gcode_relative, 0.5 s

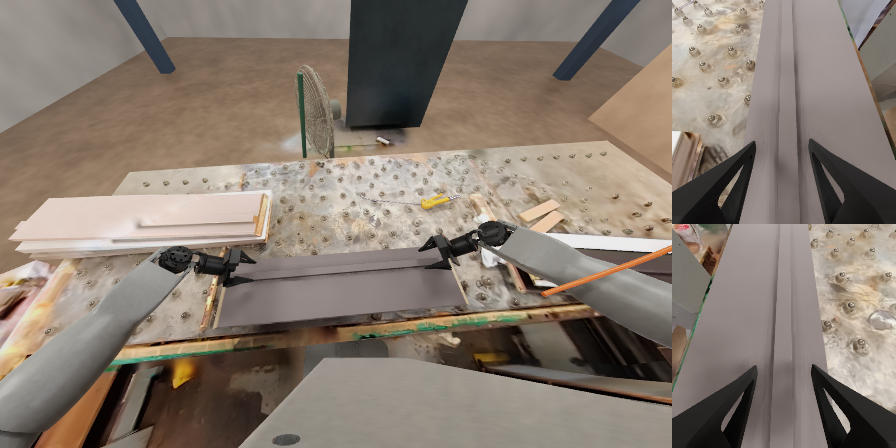R 422 -256 89, -7 70 -71, 100 9 -1, 64. L 374 354 90, 8 -71 -70, -100 -10 -1, 63. Base. Camera 161 61 724, 54 0 -84, 0 -100 0

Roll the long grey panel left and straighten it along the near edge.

T1 G91 G1 X3.1 Y-19.9 Z14.7 A-0.2 B-0.5 C0.0 S65.4
T2 G91 G1 X-3.8 Y16.0 Z11.6 A0.2 B0.1 C-0.4 S65.2
